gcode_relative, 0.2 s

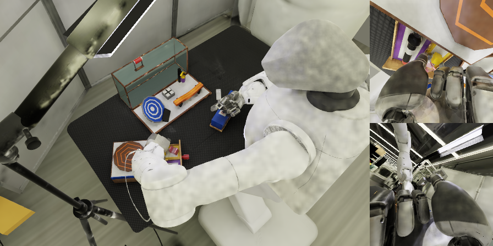R 311 71 207, -21 72 66, -12 -69 71, 21, tips -38 -83 197, -37 -111 197, -18 -77 99, 1 -78 93, 19 -85 82. L 367 336 34, 18 0 -98, 69 -71 13, 32, tips -48 78 197, -46 118 198, -21 74 101, -1 77 95, 18 83 84. Camera -48 557 1043, 40 -33 -86, -64 -76 0

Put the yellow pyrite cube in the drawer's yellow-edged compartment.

T1 G91 G1 X0.0 Y0.0 Z0.0 A0.0 B0.0 C0.0 S0.0
T2 G91 G1 X0.0 Y0.0 Z0.0 A0.0 B0.0 C0.2 S35.6
T2 M100 (thumb) -0.5 -0.9 0.3
T2 M100 (index) -0.4 1.0 0.3
